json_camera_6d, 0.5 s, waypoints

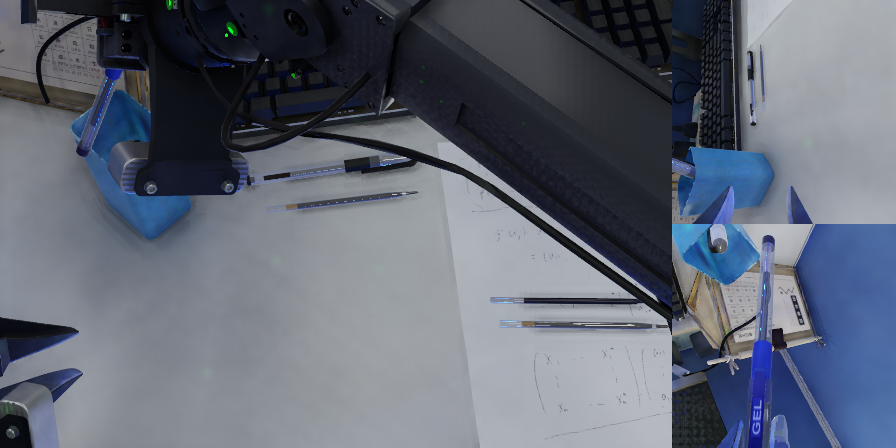R -121 -123 611, -52 -10 85, -86 1 -52, 14. L -180 87 659, 70 -27 67, 2 93 35, 26. Camera 715, -6 -52 -85
{"right": {"position": [-0.121, -0.123, 0.611], "rotation": [-0.041, 0.995, 0.094, -0.856, 0.013, -0.518], "gripper": 0.014}, "left": {"position": [-0.180, 0.087, 0.659], "rotation": [0.717, 0.236, -0.656, 0.017, 0.935, 0.355], "gripper": 0.026}}

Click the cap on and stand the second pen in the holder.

{"right": {"position": [-0.131, -0.137, 0.612], "rotation": [0.183, 0.911, 0.370, -0.870, 0.325, -0.371], "gripper": 0.000}, "left": {"position": [-0.181, 0.087, 0.659], "rotation": [0.719, 0.234, -0.654, 0.018, 0.935, 0.355], "gripper": 0.026}}
